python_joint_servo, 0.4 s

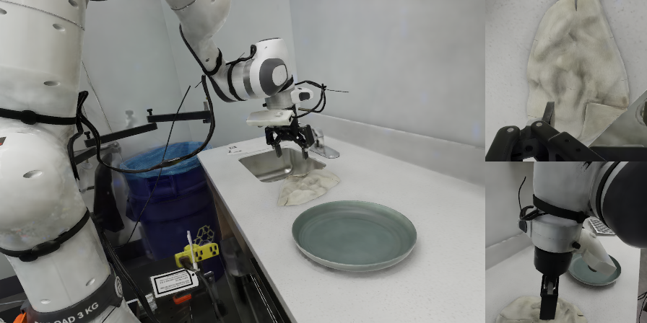R joints 13 21 19 -116 -11 145 5, 544 332 109, 12 8 -99, -56 83 0, 88. Camera 187 -449 404, 23 92 -31, 94 -30 -16
arm.servo_j([0.223, 0.375, 0.333, -2.023, -0.188, 2.523, 0.088])
arm.gripper.move(0.088)

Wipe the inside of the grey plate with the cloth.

arm.servo_j([0.246, 0.438, 0.325, -1.971, -0.214, 2.529, 0.105])
